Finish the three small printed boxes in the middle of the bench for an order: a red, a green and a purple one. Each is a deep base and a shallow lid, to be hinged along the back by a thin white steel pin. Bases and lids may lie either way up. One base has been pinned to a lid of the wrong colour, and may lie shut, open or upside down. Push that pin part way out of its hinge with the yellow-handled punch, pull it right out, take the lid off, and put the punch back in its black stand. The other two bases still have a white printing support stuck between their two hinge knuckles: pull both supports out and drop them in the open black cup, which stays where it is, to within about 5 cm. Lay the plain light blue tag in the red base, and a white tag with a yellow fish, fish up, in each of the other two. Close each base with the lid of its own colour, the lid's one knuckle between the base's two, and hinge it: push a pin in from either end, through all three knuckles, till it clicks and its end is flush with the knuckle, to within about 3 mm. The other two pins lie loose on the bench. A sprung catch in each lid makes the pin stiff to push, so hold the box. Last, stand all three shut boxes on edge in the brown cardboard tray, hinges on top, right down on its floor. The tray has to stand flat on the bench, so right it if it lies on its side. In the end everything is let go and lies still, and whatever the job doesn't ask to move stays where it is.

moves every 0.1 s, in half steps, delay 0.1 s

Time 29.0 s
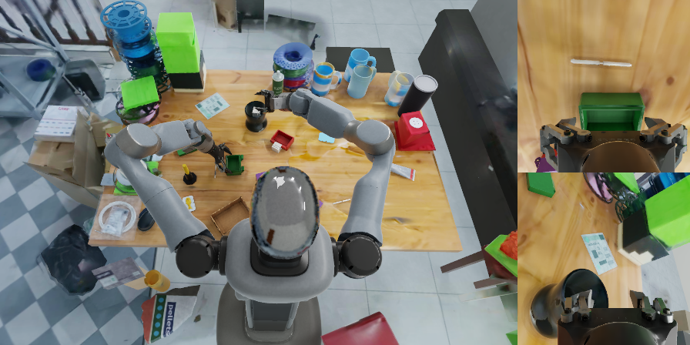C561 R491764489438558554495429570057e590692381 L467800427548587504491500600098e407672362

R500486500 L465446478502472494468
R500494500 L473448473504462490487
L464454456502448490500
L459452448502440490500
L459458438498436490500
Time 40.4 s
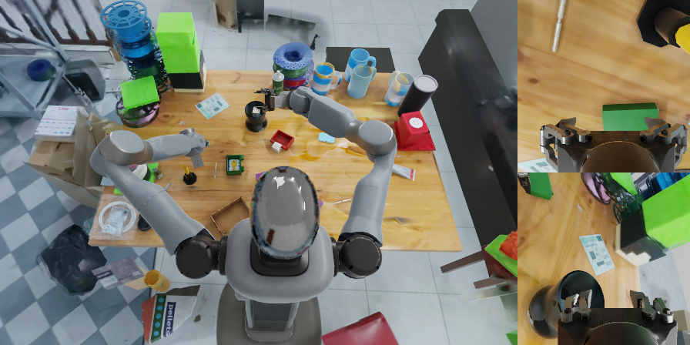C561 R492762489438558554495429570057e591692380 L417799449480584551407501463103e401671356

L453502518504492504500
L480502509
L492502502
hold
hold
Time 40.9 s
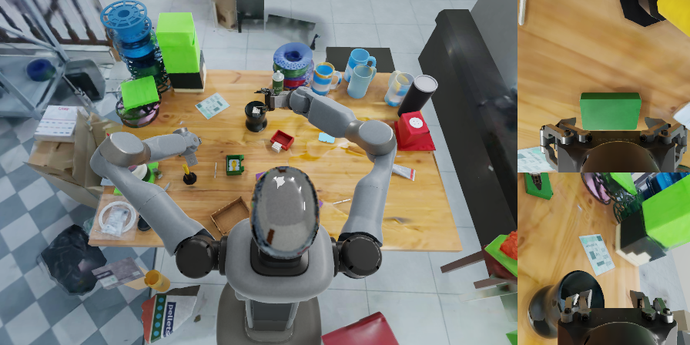C561 R492762489438558554495429570057e591692380 L409800452477582552409500459103e400673357

hold
L496504504
L496510508
L495522514500502500500
L495528520
L493522514
L497514512
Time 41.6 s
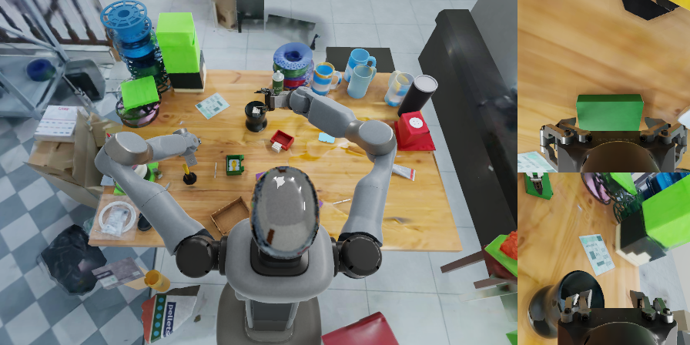C561 R492762489438558554495429570057e591692380 L408805454477582552409500459103e401676359

L500506508500500500460
L502502504500500500460
L502498502500500498460
L502498502500500498460
L502498500500500500460
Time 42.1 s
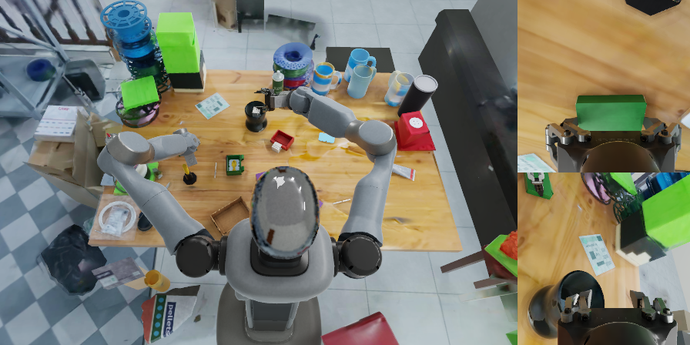C561 R492762489438558554495429570057e591692380 L407806455477582552409500459094e402677360

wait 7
L500490502
L502482502
L510468498500510500490
L520462491498518500490
L545462482498540500490
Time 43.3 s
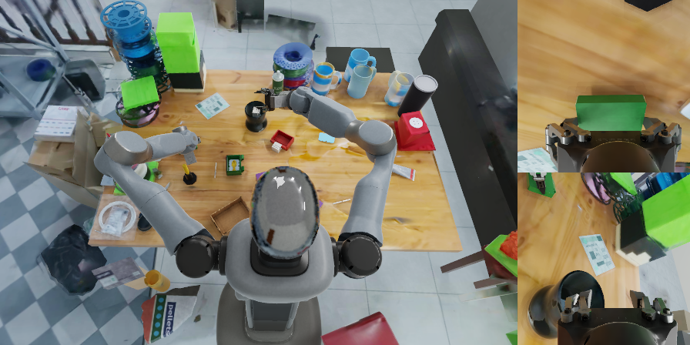C561 R492762489438558554495429570057e591692380 L409801455479582553407499464094e401674358

L571466475498560500490
L576478462494566500490
L580482464494570500490
L580484466496570500490
L576486466496568502490
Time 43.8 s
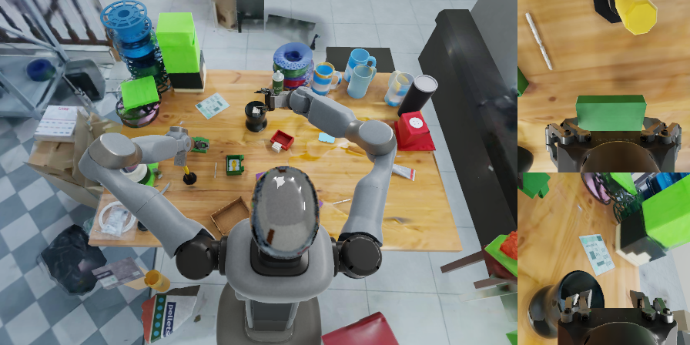C561 R492762489438558554495429570057e591692380 L428794449510583554402498521094e398665351

L578490466496570502490
L577490470496570502490e513494511
L571494475498568502490e519500523
L575498476498568502490
L579504474496572504490
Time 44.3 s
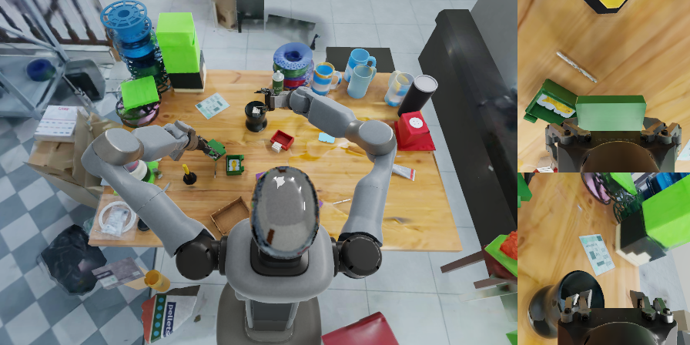C561 R492762489438558554495429570057e591692380 L450791440539585534436499577094e403663353

L579506476496572502490
L563508481498560502490
L549512488500550502490
L532510492498532502490
L518506499498518500490
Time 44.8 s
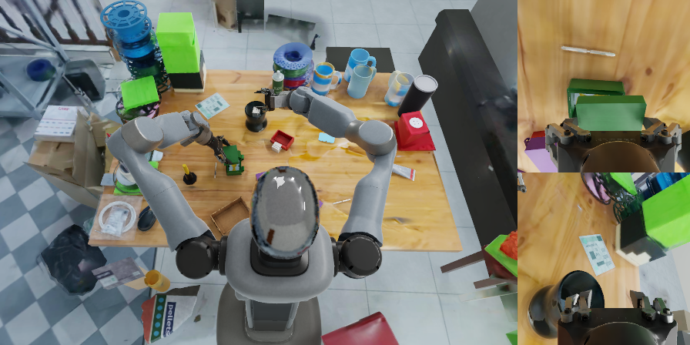C561 R492762489438558554495429570057e591692380 L468793433550587506487500599094e414665364

L504502502500508500490
hold
hold
hold
L503502488512500505490
L507500474523502511490
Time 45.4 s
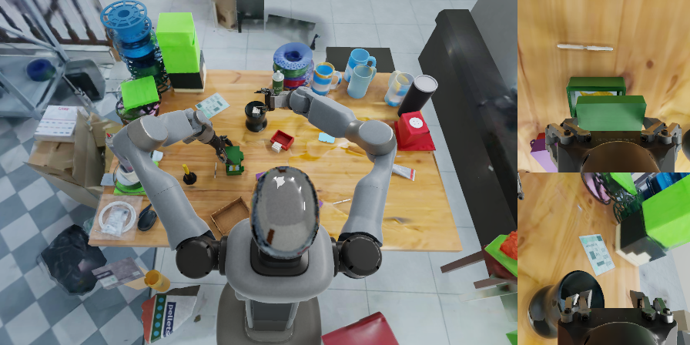C561 R492762489438558554495429570058e591692380 L470794434549587505493498600094e416665366

L514500459516504509490
L512502465510504506490
L505508480
L500514490
L496514496
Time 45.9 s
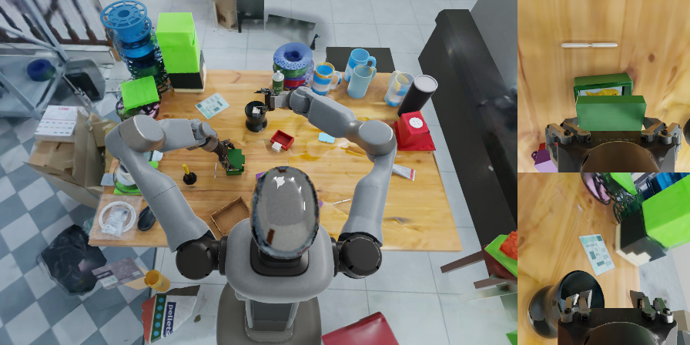C561 R492762489438558554495429570058e591692380 L472794429544588515496485599094e416659362

L496512498
L498506498
L498504494
L498506494490498498490
L498508494480498499490
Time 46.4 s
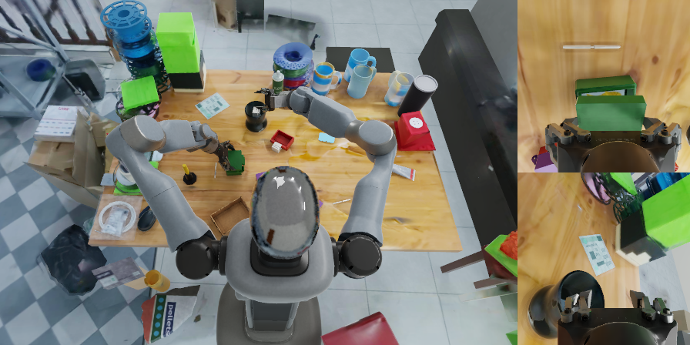C561 R492762489438558554495429570058e591692380 L472796427545589512495489599094e416661363

L496508506482498501490
L498506508486498499490
L496504506492498500490
L496502506
hold
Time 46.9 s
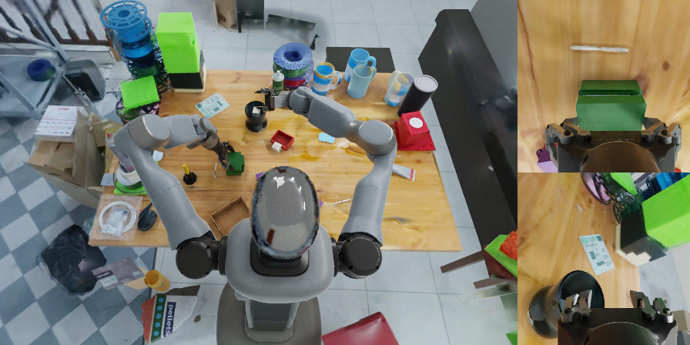C561 R492762489438558554495429570058e591692380 L471797428544590503494500600094e418664366

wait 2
L500504500
L500508500
L500508500
L500506500
L498502500
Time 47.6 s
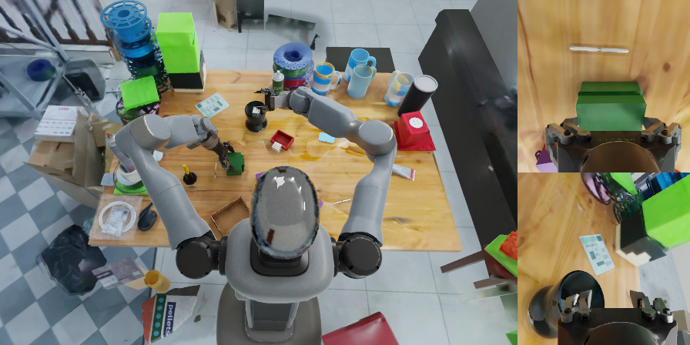C561 R492762489438558554495429570058e591692380 L471799428544590503494500600094e418665367

L496502500
L496506500500500492490
L498510500501500486490
L494510498500500490490
hold
hold
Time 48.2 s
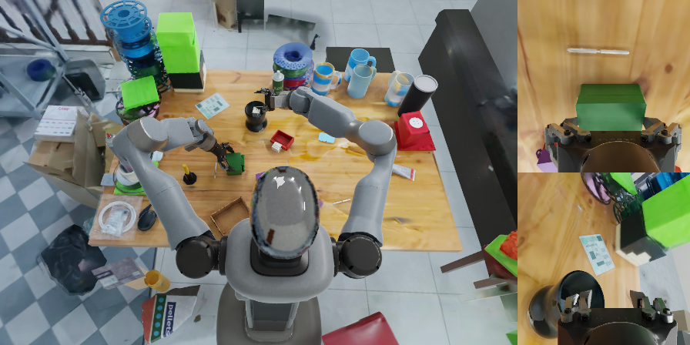C561 R492762489438558554495429570058e591692380 L471800428550586503494500600094e416668367

hold
hold
L498502498500500500514
L498502500500500502510
L498502500500500502508
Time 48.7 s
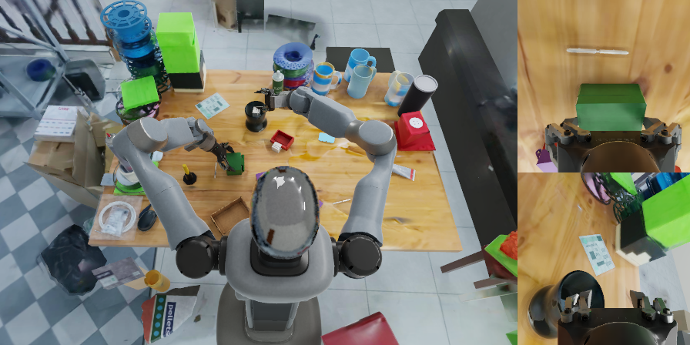C561 R492762489438558554495429570058e591692380 L471800428550586503494500600097e416668367

hold
hold
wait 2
L500496500
L498494498
L492482496
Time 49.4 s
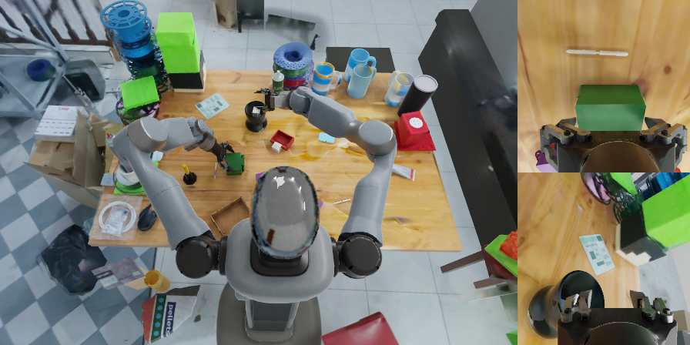C561 R492762489438558554495429570058e591692380 L471799428550587503495500600102e415667366

L486470495
L497468488500496498500
L513472479500492498500
L552486455498488500500
L583496440498484500500
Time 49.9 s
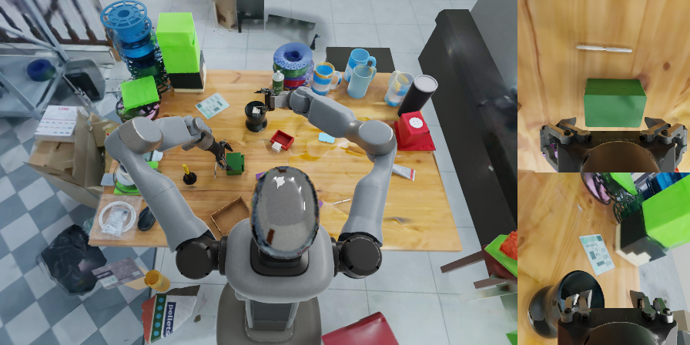C561 R492762489438558554495429570058e591692380 L472793425549587507487499599102e414662362

L614502416498484498500
L622502412498482498500
L610502417496484498500
L591504427496488498500
L560502451498492500500
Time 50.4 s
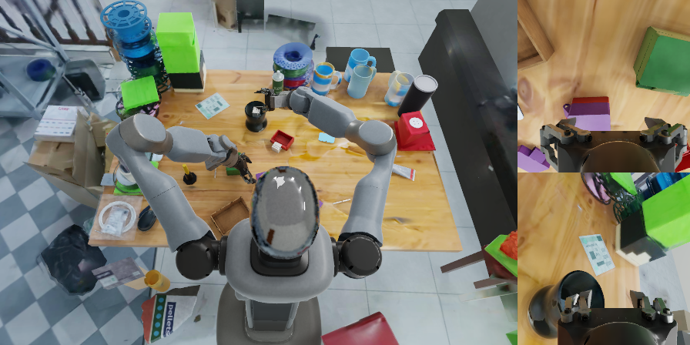C561 R492762489438558554495429570058e591692380 L496794410548587515472499596102e418657362

L538502464498496500500
L517502483
L508502492
hold
hold
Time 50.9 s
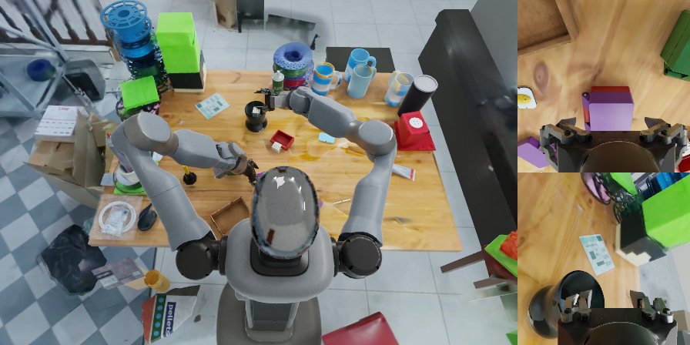C561 R492762489438558554495429570058e591692380 L502794404547587515469500595102e420657364

hold
L506506498
L512514499
L520528501
L524536505500502500500
L524540507
L521536511
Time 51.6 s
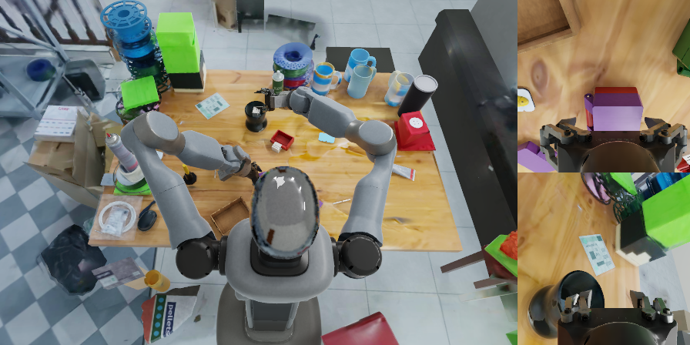C561 R492762489438558554495429570058e591692380 L507800404547587514470501595102e424661368

L514526509
L510518508
L506508506502500498460
L502502504502500498460
L500498502500500500460
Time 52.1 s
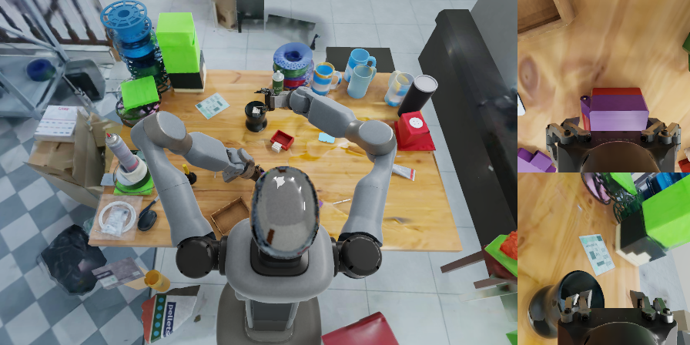C561 R492762489438558554495429570058e591692380 L510806405548587515470500595088e427666372

L500500502500500500460
L498500502500500500460
L498500502500500500460
hold
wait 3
R516496491498500502540 L500490500
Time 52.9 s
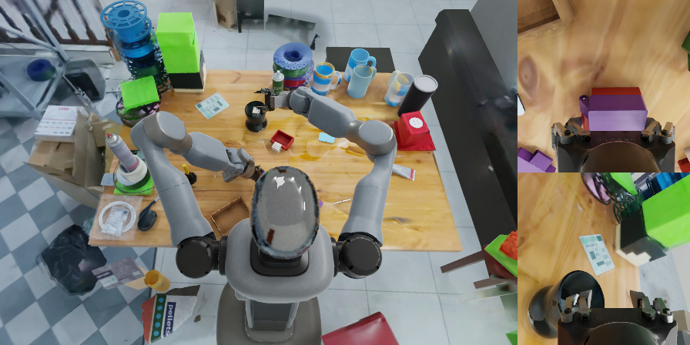C561 R492762489438558554495429570058e592692380 L510806405548587515470500595084e427666372

R531490482496498502540 L500480500
R564480459490498506534 L504466500496496494490
R585474438484496509515 L506460500492494490490
R602476417479496513506 L508458504481486479490
R601476401477494517500 L512458505472480469490
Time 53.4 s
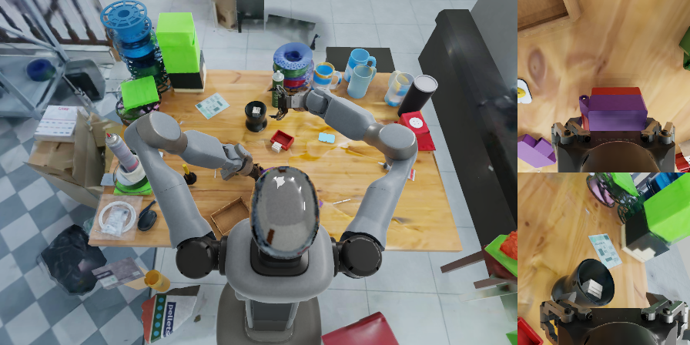C561 R507759479435559547497436577102e607690373 L510799405552585511467508594084e423664369

R593484389475496519500 L511458513464474462490
R581488388473498521500 L515456513458470454490
R560496377469498526500 L509460518460468456490
R552502373467500530500 L509464514462470458490
R528518366468504534500 L513460511460470456490
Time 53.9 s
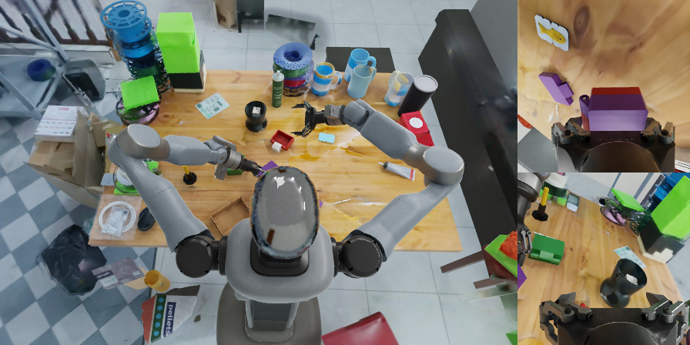C561 R530756450422554531507458590103e631691352 L513789406578562501457553573084e408675364

R509528363468506536500 L511458511456470454490
R477542357466506538500 L511458511456470454490
R459550364466510540500 L511458511456468454490
R446550384474508533500 L512458509456468452490
R446544411479506525500 L512458507458470452490
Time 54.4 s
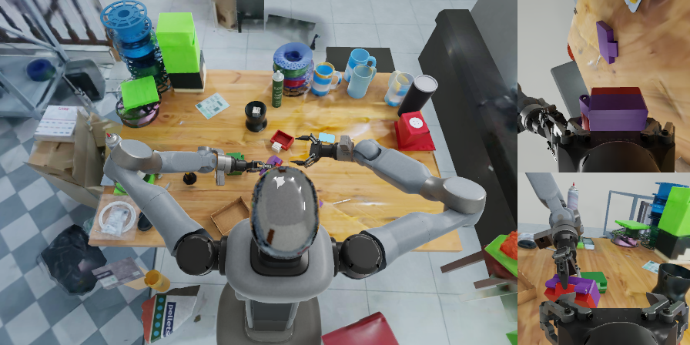C561 R528764418410534526524490597103e643699334 L516778409596526509473591532084e400690361

R457526446487504517500 L510466504464476462490
R472518467492502508500 L510470500468480468490
R485506489 L510474498479486475490
R494502494 L508484496487494485490
Re496486510 L506488500494498492490
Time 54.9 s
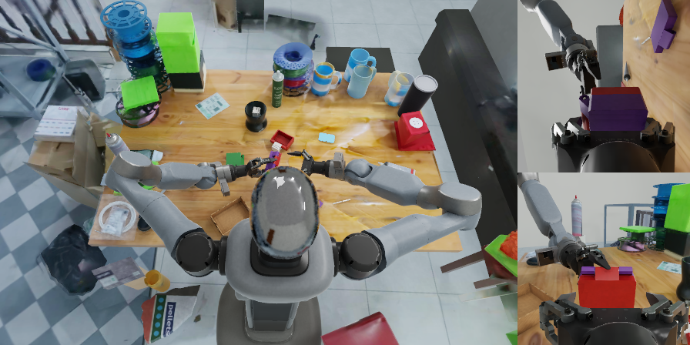C561 R520769408407526526527500596103e644703333 L518771410597502524498600502084e396700359

Re496486510 L504492500e494506494
L504494498e494506494
L502494498
L504494498
L504494498
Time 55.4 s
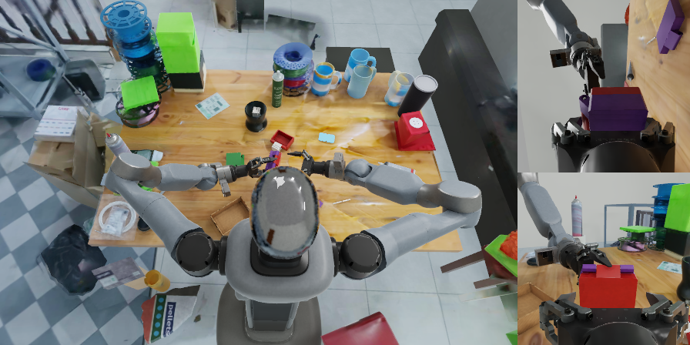C561 R520769408407526526527501596103e643702335 L518770410597500524500600500084e396702358

L504494498
L504494498
R494504500 L502494500
R488508501
R474514501498500502500
R464520504496498502500
R458520506e474500549
R459516512e472496547
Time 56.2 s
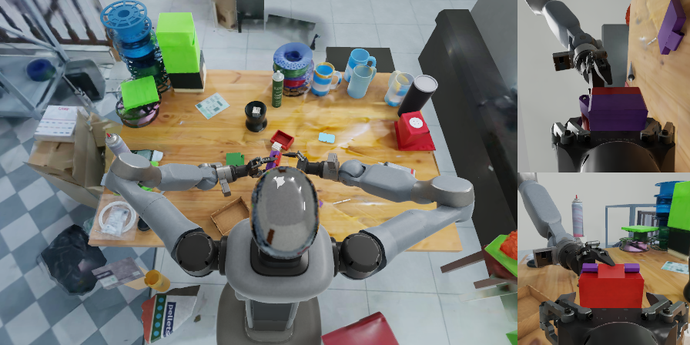C561 R514772408407525525526502596103e641703339 L518770410597500524500600500084e395702358

R470510507
R484506505
R494504504500500500460
R498504500500500500460
R500502500500500500460
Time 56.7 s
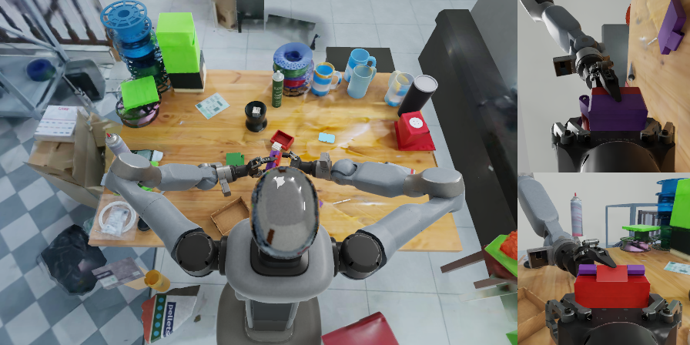C561 R508774410406525525526502596094e637702346 L518770410597500524500600500084e395702358

R500502500500500500460
R500502500500500500460
hold
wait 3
L502500500500500500521
L502500500500500500521
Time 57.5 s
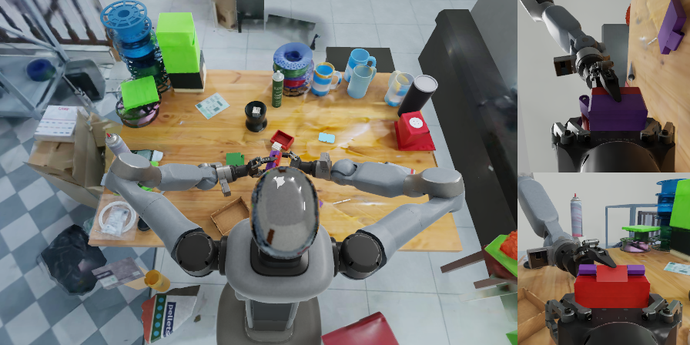C561 R508774410406525525526502596094e637703346 L518770410597500524500600500084e395702358

L500500498500500500518
L500506496500500502506
L500506496
L500506496
L500508496
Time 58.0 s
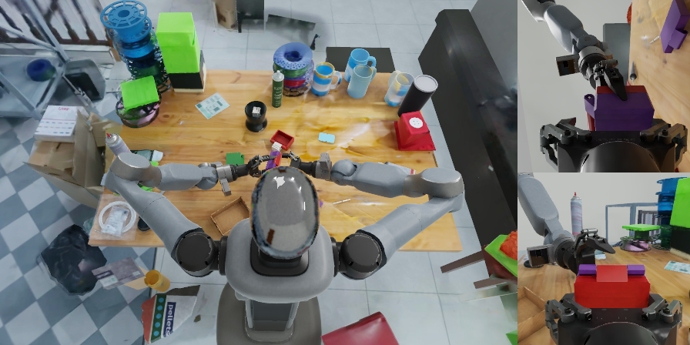C561 R508774410407525525526503596094e637703346 L519769410597499525501600501103e395701358

L496508496
L494508496
R508498500 L480510491
R516498499 L465510488
R544500500e513484479 L443508485
R570500501e522482465 L433504483500500502500
R572502506 L431500491508502510460
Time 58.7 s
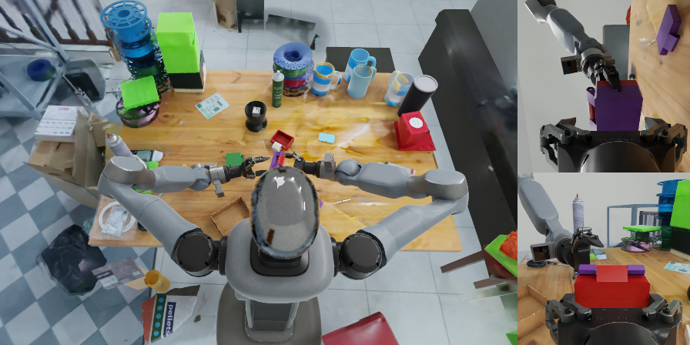C561 R516774409406525524525502597094e639701343 L508768408597499524500600501103e390699351

R556500505 L436494497517504517460
R528500501 L424484512529506527460
R510500504 L415484516538506536466
L391480525546506548478
L375480522553508553489
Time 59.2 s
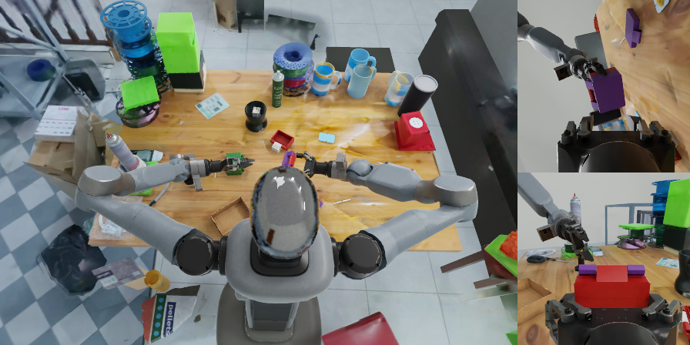C561 R523774410407526525526502596094e642700338 L487765409596521520474591531043e381692334

L369484520553506553500e456498380
L369492514547504552500e464524380
L372496510542502548500
L374500508540502548500
L378510500534504544500
